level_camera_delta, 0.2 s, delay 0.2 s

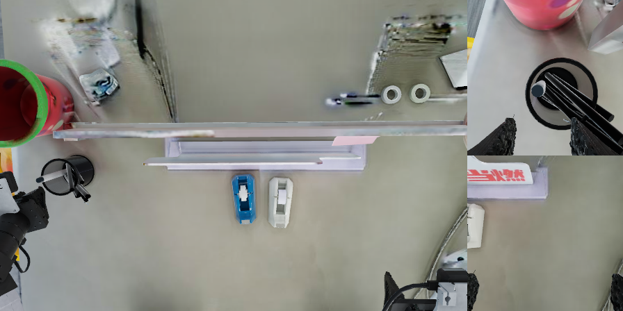R 286 630 -283, -1 89 45, 100 2 -1, 94. L -468 758 -168, -13 90 41, 96 2 27, 40. Camera 946, -5 99 -11, 100 5 0

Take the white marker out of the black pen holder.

L489505517503499502500
